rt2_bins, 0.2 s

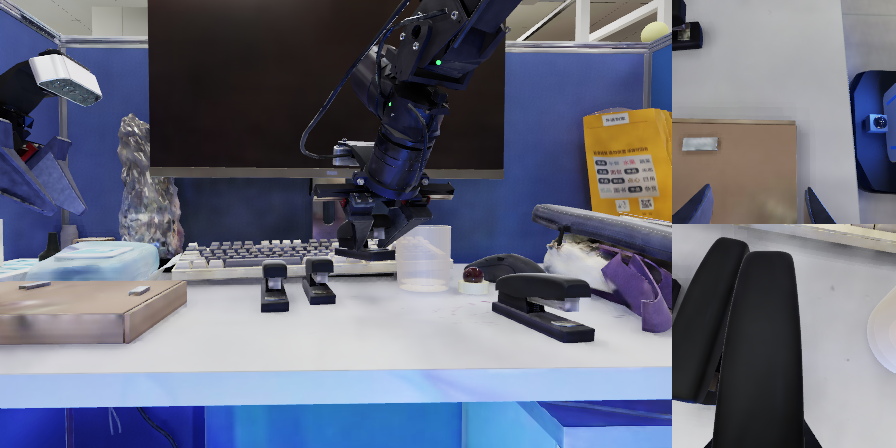R 503 -43 74, 58 21 -79, 36 -93 2, 30. L 360 243 118, 1 -70 -71, -100 -4 2, 46. Camera -32 -5 117, 100 1 -4, 1 -100 0

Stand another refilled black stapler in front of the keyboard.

0 141 129 109 127 128 105 255 128 128 128 128 128 128 122
